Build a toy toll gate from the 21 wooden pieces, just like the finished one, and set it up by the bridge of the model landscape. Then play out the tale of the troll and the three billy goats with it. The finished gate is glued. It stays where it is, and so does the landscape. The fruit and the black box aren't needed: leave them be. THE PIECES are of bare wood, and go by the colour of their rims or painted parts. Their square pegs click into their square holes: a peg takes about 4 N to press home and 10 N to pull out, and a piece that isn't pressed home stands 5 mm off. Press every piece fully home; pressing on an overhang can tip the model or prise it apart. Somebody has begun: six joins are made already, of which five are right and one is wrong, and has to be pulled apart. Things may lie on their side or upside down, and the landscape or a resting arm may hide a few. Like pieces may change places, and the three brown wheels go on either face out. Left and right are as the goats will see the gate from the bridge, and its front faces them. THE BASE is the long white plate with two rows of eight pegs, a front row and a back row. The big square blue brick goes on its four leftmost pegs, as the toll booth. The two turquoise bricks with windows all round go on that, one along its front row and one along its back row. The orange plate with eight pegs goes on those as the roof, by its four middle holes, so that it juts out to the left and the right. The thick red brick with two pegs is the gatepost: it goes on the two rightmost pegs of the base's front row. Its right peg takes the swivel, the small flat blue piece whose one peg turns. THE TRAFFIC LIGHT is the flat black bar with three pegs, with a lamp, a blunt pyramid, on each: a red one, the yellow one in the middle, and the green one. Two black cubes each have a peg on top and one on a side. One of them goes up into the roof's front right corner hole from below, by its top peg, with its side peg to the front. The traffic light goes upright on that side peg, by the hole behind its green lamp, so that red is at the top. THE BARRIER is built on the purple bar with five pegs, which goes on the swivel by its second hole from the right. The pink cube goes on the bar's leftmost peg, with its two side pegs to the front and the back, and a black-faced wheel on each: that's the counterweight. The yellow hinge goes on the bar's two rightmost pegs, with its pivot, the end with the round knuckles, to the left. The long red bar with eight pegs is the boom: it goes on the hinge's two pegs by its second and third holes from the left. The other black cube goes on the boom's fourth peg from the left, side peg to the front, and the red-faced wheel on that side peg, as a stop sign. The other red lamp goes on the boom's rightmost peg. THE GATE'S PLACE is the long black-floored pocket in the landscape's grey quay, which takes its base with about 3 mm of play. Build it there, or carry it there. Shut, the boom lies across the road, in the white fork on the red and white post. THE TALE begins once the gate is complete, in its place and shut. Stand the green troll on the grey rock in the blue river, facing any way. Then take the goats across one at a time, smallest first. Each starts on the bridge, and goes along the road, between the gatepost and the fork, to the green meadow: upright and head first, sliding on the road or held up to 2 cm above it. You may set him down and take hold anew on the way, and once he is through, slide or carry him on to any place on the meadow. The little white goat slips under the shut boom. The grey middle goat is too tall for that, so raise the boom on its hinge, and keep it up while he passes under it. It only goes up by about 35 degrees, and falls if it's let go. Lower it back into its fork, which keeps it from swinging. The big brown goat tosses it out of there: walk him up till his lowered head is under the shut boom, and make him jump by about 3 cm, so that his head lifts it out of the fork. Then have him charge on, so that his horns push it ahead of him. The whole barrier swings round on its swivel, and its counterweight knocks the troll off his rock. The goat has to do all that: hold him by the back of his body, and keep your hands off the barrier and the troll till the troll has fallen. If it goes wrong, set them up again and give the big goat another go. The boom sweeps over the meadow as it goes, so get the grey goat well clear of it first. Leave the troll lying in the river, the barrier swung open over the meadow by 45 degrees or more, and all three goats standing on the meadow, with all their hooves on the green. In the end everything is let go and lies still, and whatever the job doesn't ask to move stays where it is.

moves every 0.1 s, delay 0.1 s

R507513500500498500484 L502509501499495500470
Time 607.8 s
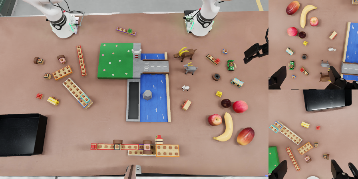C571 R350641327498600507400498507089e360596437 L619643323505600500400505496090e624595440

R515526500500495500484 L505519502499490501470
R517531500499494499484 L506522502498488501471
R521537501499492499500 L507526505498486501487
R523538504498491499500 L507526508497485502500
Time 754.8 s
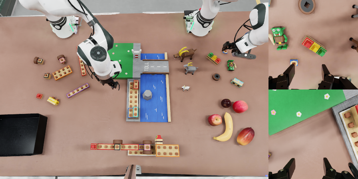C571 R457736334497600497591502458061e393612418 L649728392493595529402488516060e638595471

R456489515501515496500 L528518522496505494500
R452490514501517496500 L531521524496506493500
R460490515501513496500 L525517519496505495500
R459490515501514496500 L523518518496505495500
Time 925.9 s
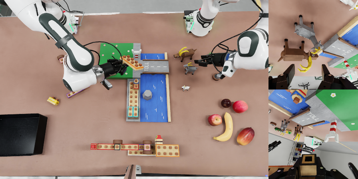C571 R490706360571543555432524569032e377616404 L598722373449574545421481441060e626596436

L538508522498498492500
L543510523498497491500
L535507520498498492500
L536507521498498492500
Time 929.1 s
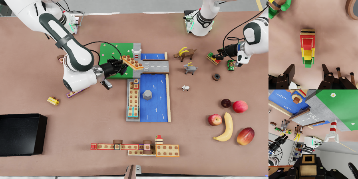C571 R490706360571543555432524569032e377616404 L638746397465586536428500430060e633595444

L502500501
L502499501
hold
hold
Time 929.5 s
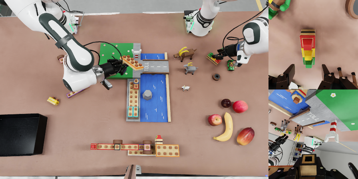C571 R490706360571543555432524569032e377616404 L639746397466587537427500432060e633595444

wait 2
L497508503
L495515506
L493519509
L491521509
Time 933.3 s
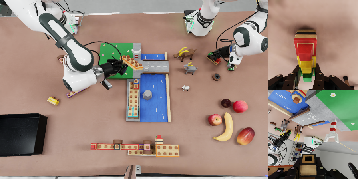C571 R489706360571543555432524569032e377616404 L635757402466587536427500432032e631597435

L499499501500500500469
L499499501500500500469
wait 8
R501497492504505502490 L500492501
R501494485508509503490 L500485501
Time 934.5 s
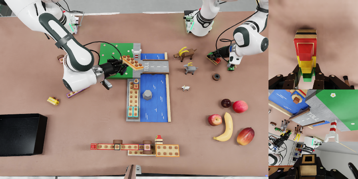C571 R489706360571543555432523570032e377616404 L635757402466587537427500432032e631597436

R502490477514514504490 L501478500
R503487473517517504490 L502473499
R503486471519518504490 L503470499
R504487470519518504490 L503468499
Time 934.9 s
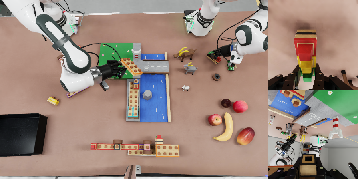C571 R489705355576540551441510580032e376616404 L634753402465586537427499432032e632595440

R505487472520517504490 L502462499498501501490
R506488473520516503490 L501455499497503503490
R506490479515512502490 L504462499497503503490
R506491481513510501490 L505458497497503504490
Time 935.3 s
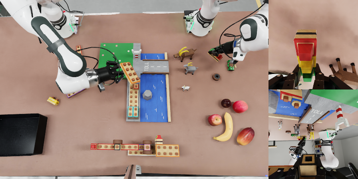C571 R489702348582535545455491589032e375616404 L631743402462585537425495434032e634594452

R506492481513510501490 L505455495497504505490
R506492480514511500490 L506451494496506506490
R505493483511508500490 L509462494496505504490
R505494483511508499490 L509461493495506505490
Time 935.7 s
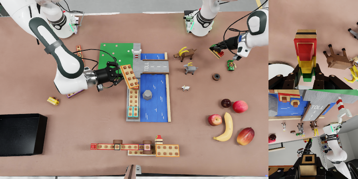C571 R490700345586532541465479591032e374616403 L628731401456582536424487437032e636594463

R505494482512509499490 L508459494495507506490
R506493480514510499490 L506454493494508508490
R505496484511508499490 L508463492495506505490
R505496484512508499490 L503462489494505506490
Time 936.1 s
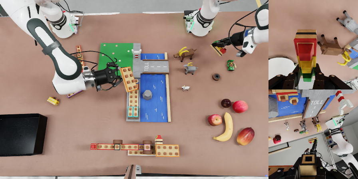C571 R490698341589528537472469591032e374616403 L627719400451579536422478442032e638594470

R505496483513508499490 L497461487494506508490
R505496481515509499490 L490456484493507510490
R505498484512507499490 L491465484494505508490
R505498483512507498490 L485468479493504509490
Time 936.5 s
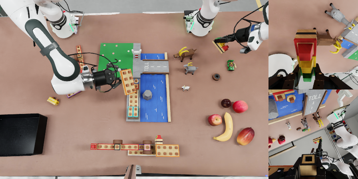C571 R490696338591526533480458589032e374617403 L625709399446577535420468448032e639595475

R506497482513508498490 L479470476493505511490
R506496480515509498490 L473468473492506513490
R506498483512507498490 L481475477494505509490
R506497482513507498490 L479479475493505509490
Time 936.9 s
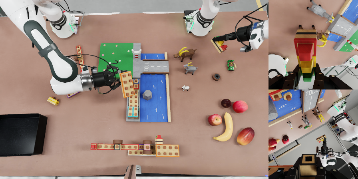C571 R490695335593522529486448584032e373617403 L618701394440572533422456455032e640596476

R506497480514508497490 L474482472492505510490
R506496478516508497490 L469483468492505512490
R506495476517509497490 L466487466491506512490
R506494475517509496490 L465493463491506512490e500495465
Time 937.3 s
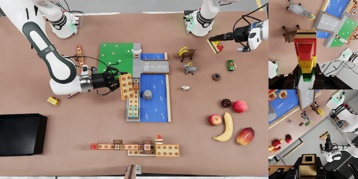C571 R490693332595519525492437578032e373617403 L608695389433567531426443463031e642596474

R507493474517509496490 L467498461491505511490
R507493474516508496490 L466502458490505511490
R508493473516507496490 L466505457489504511490
R508493473515507495490 L467506458489504510490
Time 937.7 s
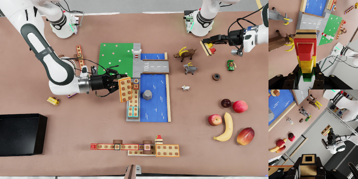C571 R490692327597515519498426567032e373618402 L595692382425559529434429474031e643595468

R508494474514506495490 L467507458489504510490
R508495474513506495490 L466507457488504510490
R508495475512506495490e505514488 L467508457488503510490
R507496479509504496490e505512490 L466509456488503509490
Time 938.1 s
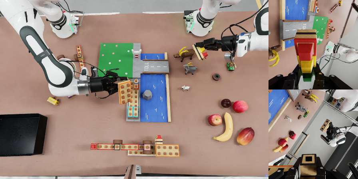C571 R490690323598511515500418557032e372619401 L583691375418551527444418485031e640594459

R507498484505502497490 L465510456487503509490
R507499488503501497490 L466511457487502509490
R508500490502501497490 L464511457487502509490
R509500491502500497490 L464512457487502509490
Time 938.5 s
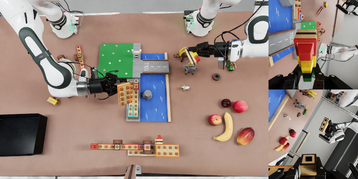C571 R490689320599510513501415553032e373619400 L572690367413542524456410497031e635594450

R508501492502500497490 L463511458487502508490
R507501493 L462511459487502508490
R505500495 L460511460487502509490
R502499497 L458511460486502509490
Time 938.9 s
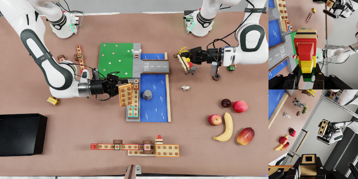C571 R492690319599508513500415552032e374621399 L559690357408534519468406511031e627595440

R500498499 L470513468490502506490
R499497500 L469514469490502505490
R499497501 L467512467489501506490
R499498502 L461511464488501508490
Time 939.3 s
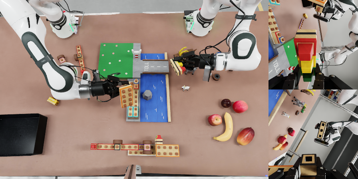C571 R493689318599506513499414552032e374622398 L550690351406528517476405520031e620597434

R499499502 L469513470491501506490
R499500503 L467516470491501505490
R499500503 L465517467490500506490
R499500503 L460516465488500507490
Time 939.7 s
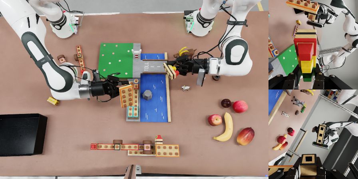C571 R493689318599506513499414552032e374622398 L541690344403522515484406529031e614600428

R499500503 L467517471491500505490
R499500503 L465520471491500505490
R499500503 L464521470490500506490
R499500503 L459522467489499507490
